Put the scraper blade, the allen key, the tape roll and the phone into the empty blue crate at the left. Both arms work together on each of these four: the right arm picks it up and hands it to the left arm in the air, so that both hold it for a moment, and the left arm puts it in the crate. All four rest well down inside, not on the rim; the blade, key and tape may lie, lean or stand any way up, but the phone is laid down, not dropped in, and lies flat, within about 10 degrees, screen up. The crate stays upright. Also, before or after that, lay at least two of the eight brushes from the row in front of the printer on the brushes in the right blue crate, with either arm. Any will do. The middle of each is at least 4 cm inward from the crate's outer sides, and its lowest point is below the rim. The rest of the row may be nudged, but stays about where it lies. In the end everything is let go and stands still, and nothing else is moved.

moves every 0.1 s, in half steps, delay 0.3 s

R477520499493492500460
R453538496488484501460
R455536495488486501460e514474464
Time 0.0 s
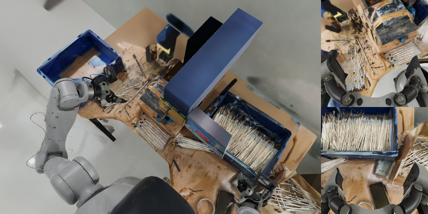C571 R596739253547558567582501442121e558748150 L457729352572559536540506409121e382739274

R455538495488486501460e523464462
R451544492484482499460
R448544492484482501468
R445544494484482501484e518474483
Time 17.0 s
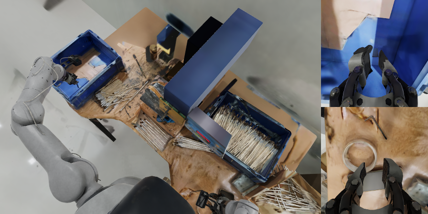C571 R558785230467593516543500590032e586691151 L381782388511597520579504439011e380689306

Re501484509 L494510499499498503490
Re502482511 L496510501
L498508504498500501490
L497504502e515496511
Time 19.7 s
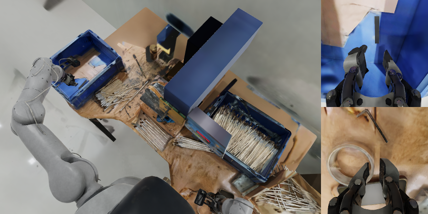C571 R558798232467593516543499590019e587693159 L378782387509598520579505439029e380689305

R498502497500500500492 L511446509512498489500
R499484496 L510446508513500491500e478528464
R499466496 L507446507513500491500
R497440499 L511446509512500489500
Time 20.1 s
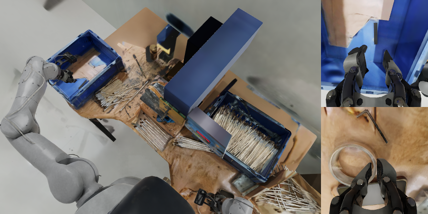C571 R558798232467593516542499591009e587691160 L380772389516595527580504440029e372695296

R498426501 L507448507512500492500
R499450503 L503470505508500494500
R501480504 L501490502
hold
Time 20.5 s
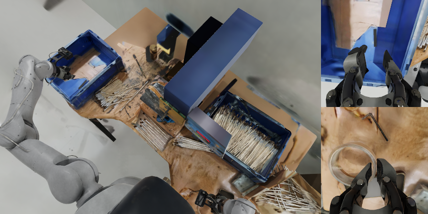C571 R558790231466593515543501590009e587689157 L381761390521591535580504440029e369699291

hold
hold
hold
hold
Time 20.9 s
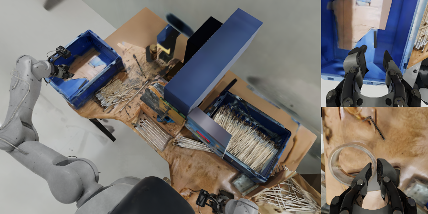C571 R558786231467593516543499590009e586687155 L381759390523590537580504440029e368699289

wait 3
R485498525501506502492 L525500483505504497540
R469496550503512505492 L548502464509506492540
R471498546505510504492 L546502464507506493540
R470500545505510504492 L546502464507506493540
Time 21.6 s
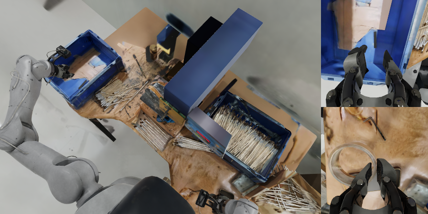C571 R557785232466593517544500590009e586687155 L382759389523590538580504440035e367700288

R464500554505514504492 L555502460509508492540
R463498555505514504492 L554506455509508492532
R463498555505512507492 L554504455510508490517
R461500556505514507492 L554504455510508490506
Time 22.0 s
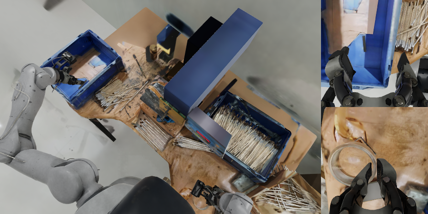C571 R551784243465591524552498585009e587686162 L392759382530586542577504437095e364706279

R461500556506514505492e500524539 L553504457509506492500
R457500554506512505492e501528536 L555506457509506492500
R455498555506514505492 L559506455509508492500e504534453
R456498552505514507492 L556506454509508492500e507534454
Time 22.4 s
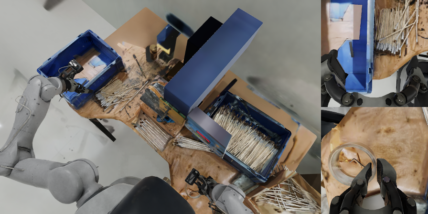C571 R544783254465588531562497579009e588688171 L403759373538580547574504433119e362711268

R454498553505514507492 L557502456510508490500
R455498555506514505492 L556504454510508490500
R453498552506514505492 L554506455509508492500
R453500552506514505492e490534541 L552506452509510492500
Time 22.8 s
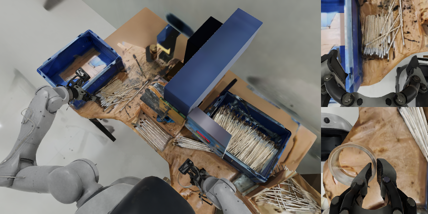C571 R535782266465585539570496571009e587692179 L414760364545574550570505429119e363717259

R450498554506514505492e488538542 L554506448509512492500
R450498551505514507492 L551508450508510494500
R449498550505514507492 L550508449509512496500
R450498551506514505492 L549508444511514495500
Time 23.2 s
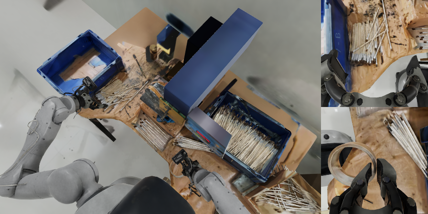C571 R527781277467582547578495562009e585696188 L425760355553567552566506425119e365721250

R449498550507512507492 L545510445508512494500e522522451
R449498552506514508492e475540541 L544512443508512497500e524520450
R449498552505516507492e470544545 L546508444511514495500
R447498551506514505492 L544508443509514496500
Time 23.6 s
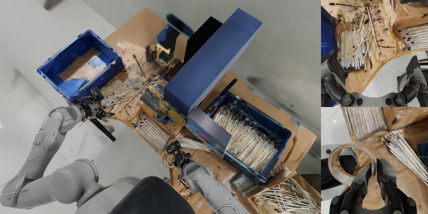C571 R518780287470579554585496553009e582702197 L435762344560561552559511420119e368724241

R450498547506512505492 L540512441509512499500
R454498546505512507492 L543510439511514498500
R457498544505512507492 L541510440508514497500
R472500526502508503492 L540512441509514499500e500478468
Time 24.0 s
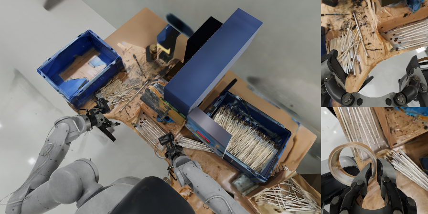C571 R509779298473575560590498543009e576708205 L443763333566555551551516416119e372727231

R486502507 L541512440511516498500e495470472
L539514437509516499500
L538512440509514499500
L543510439509514499500
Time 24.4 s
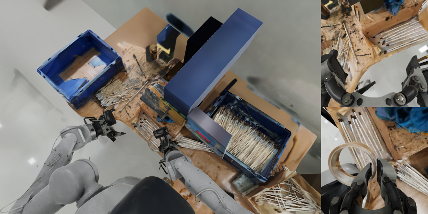C571 R502778304475573564593499537009e572712211 L452765322572550548542524412119e375726223

L540510441509514499500e493474486
L542512442508514497500e490476492
L546516439509516499500
L546512444509516499500
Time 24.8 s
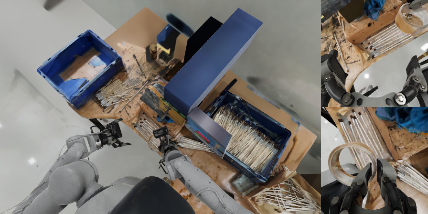C571 R502779305475573564593500537009e571712211 L460767310578545544533531411119e376722217

L552516452506514498500
L560520461506512498500
L559518466508510497500
L562522484503508498500
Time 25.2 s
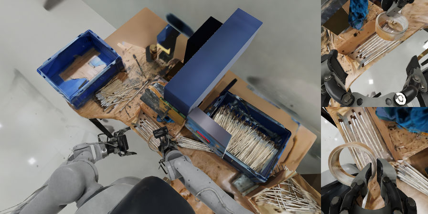C571 R502779305475573564593500537009e571712211 L469770299582542539523538410119e375720217

L563526500
L559520508502502499500
L539514504
L531512506
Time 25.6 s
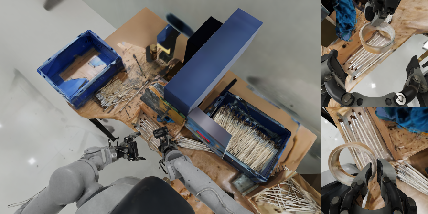C571 R502779305475573564593500537009e571712211 L481774294585540535518541411119e377726219

L528514510
L526512509e510524522
L522512507e506518520
L518510505
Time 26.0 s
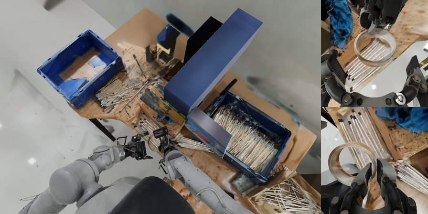C571 R502779305475573564593500537009e571712211 L489777296585539535517542411119e381734223

L514508503
L511508502
L509508503
L509506503
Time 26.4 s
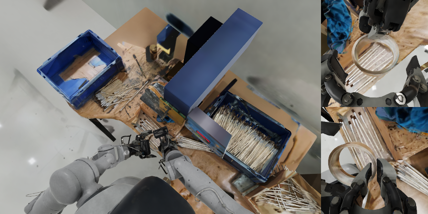C571 R502779305475573564593500537009e571712211 L493779297585539535517542411119e383737226

L509506503
L508508502
L503506501500500500460
L500504500500500500460
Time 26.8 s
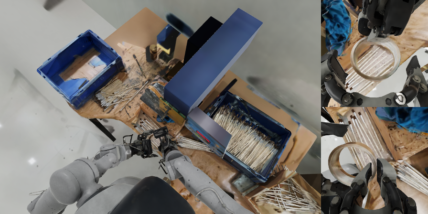C571 R502779305475573564593500537009e571712211 L495780298585539535517542411119e385739227

L500502500500500500460
L500504500500500500460
L500504500498500501460
L499502498498500501460
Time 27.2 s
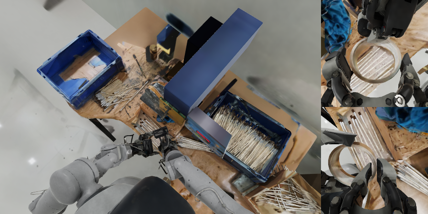C571 R502779305475573564593500537009e571712211 L496780298585539535517542411096e385740228

hold
hold
hold
hold
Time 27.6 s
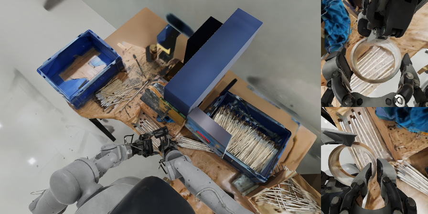C571 R503779305475573564593500537009e571712211 L496780298585539535517542411096e386740228

R500498500503500501528
R500498500503500501528
R505474487500500500521
R512448475499500498505
R514446481
R527464469500504500540
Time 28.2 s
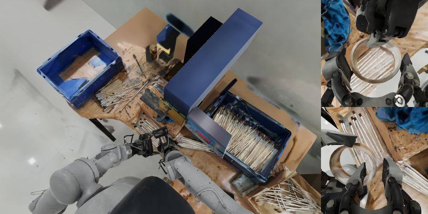C571 R502778304475572564593500537033e572712210 L496780298585539535517542411096e385740228

R540478453497508499540
R544484451497510499540
R544492448497510499536e528504442 L484500519
R548504443497512499524e528510435 L466500538499496498490
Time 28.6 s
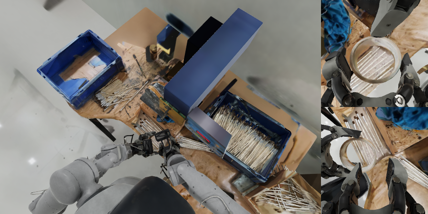C571 R505770298476573564593500536058e576708206 L496780298585539535517542411096e385740228

R547510445498512501510 L459498550500492500490
R546514444497512499500 L460496547497484499490
R550516442496512501500 L458490548496478498490
R545518445496510501500 L459490546494476499490
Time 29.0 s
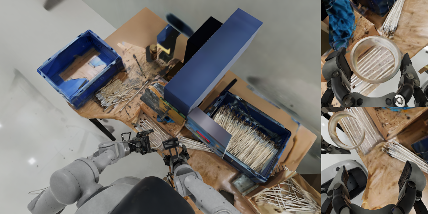C571 R514768288481574565596500529102e582707194 L492780303585539536519541411096e385740229

R547518445496512501500 L463488545494474499490
R547518441496514501500 L465486544495474496490
R546518444496512498500e505510426 L467486540495476496490e510498483
R546518444496512498500e502510426 L466488538494476499490
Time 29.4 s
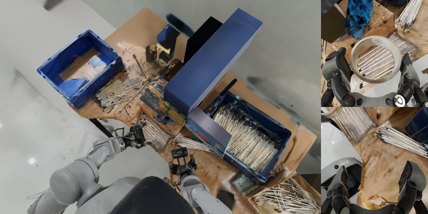C571 R523771277485575565598501521103e585707182 L484779312579540546532537413096e386739226

R547518441496512501500 L466486538494474499490
R546518444496512501500 L467486537495474496490
R545520442496512501500 L470484538495476496490
R544518441496512501500 L468484539495476496490
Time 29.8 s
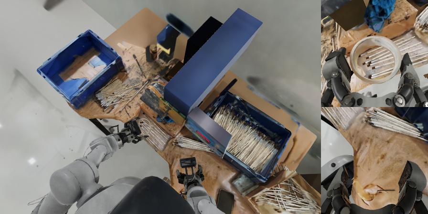C571 R532774267492576564599500513103e586708168 L477777320570541558548532419096e389740222

R544518443496512501500 L471482539498476497490
R545518442497512499500 L468484539496474498490
R547518441496512501500 L468484539495474496490
R544518441496512501500 L470484538495476496490
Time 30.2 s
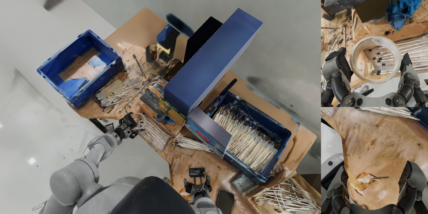C571 R540777257496577563600501506103e586707156 L472775326561543567561528426096e393741219

R545516442497514499500e470494428 L468484539495476496490
R546520439496514501500 L466480543495474496490
R542518442496512501500 L468482542496476498490
R545516442496512501500 L465480544495476496490e513520525
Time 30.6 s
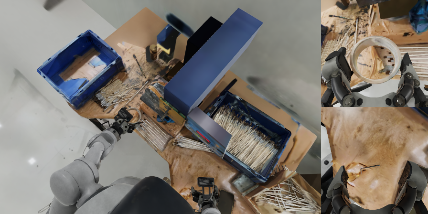C571 R550780245502578562600500497103e581704140 L465773335547546575575524439096e399744218

R546518439496514501500 L459480546493476497490e511522534
R544518441496514501500 L459478546494478499490
R544520441496512501500 L455478548493480497490
R547518438496512501500 L451478548492480498490
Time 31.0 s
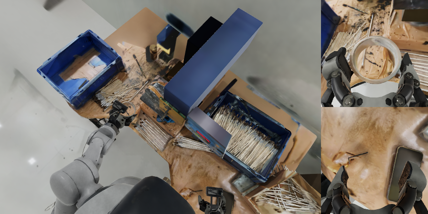C571 R557782236505580560600501490103e576702129 L458771342535549580585519451096e403748221

R545518438494514499500 L449478550493480500490
R545518438496514498500 L451478548492484498490
R543520439496512501500 L445480547490488500490
R543520439496514501500 L444480549491488501490
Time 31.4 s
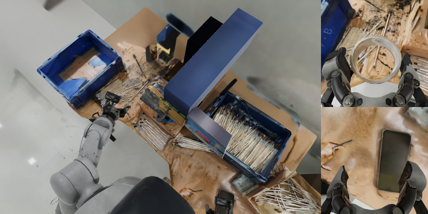C571 R567786224511581558598501481103e568697119 L448767352522556580592516464096e406753230

R526510463497508499500 L442480547491490501490
R508506483 L441480545488494501490
R499502496 L443480544488496501490
R501502497 L443480544490496500490
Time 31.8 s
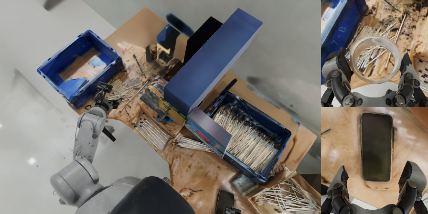C571 R575789213516582555596500473103e562694114 L437764361515563577595513471096e405756243

R501502497 L440480544490496500490
R501502497 L442480542491494501490e453474562
R499502496 L442480542489496502490e444464560
R499502496 L436486541486498505490
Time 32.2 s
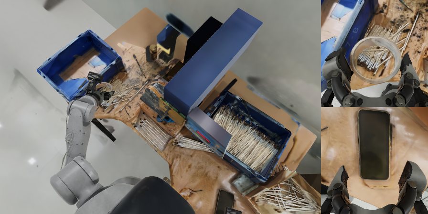C571 R576789212516582555596500473103e561694113 L426762369513570570595511472096e401755256

L439486542488496501490
L443482541490496500490e453454552
L442482542488496501490e442440550
L438486540488496504490
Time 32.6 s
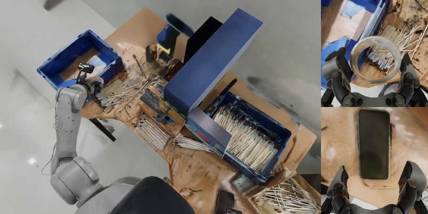C571 R576789212516582555596499473103e561694113 L415759377511576564596509473096e392749268

L437492539487494502490
L438496540486494500490e461436546
L442494540486496500490e458428541
L438514533485496506490
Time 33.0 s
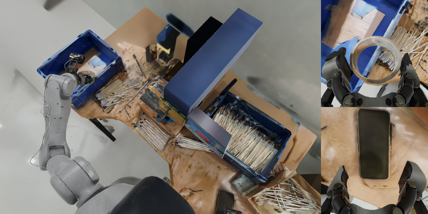C571 R576789212516582555596499473103e561694113 L405756385509581558596507474096e385740277

L441530531485494503490
L449532528486494500490
L459542521487494502490e486450529
L466556514487494502490e487454523
